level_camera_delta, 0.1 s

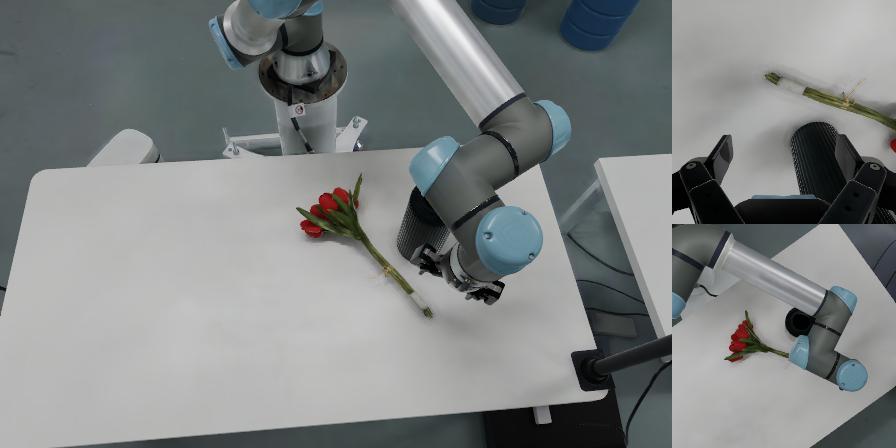R 205 818 285, -3 99 15, -87 -10 47, 88. Camera 976, 1 90 44, 100 -1 0

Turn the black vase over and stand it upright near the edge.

R509476522517469500500
